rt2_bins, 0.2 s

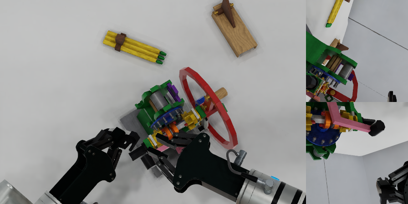R 282 41 259, 55 80 -24, -80 58 13, 17. L 313 102 221, 70 -71 -10, 44 31 84, 4. Camera 165 64 935, 27 -3 -96, -11 -99 0

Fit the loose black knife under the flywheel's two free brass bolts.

0 128 128 128 128 128 128 182 128 127 129 138 119 125 255
